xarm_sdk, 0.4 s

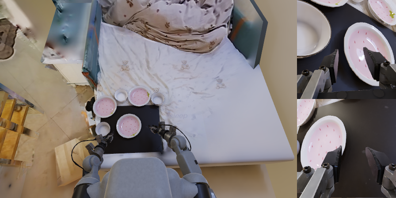R 417 -70 121, 55 53 -65, 19 -83 -52, 37. L 370 234 120, 73 -26 -63, 17 -83 53, 37. Camera 60 -20 1367, 43 -3 -90, -4 -100 1
right.set_servo_cartesian([416.9, -69.8, 120.6, -141.2, -33.7, -11.2])
right.set_gripper_position(317)
left.set_servo_cartesian([370.1, 233.9, 120.1, 139.8, -34.6, 36.9])
left.set_gripper_position(315)

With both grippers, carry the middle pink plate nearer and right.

right.set_servo_cartesian([444.3, -12.3, 76.1, -136.5, -27.2, -13.4])
right.set_gripper_position(305)
left.set_servo_cartesian([385.4, 211.5, 76.6, 136.6, -27.4, 43.1])
left.set_gripper_position(307)
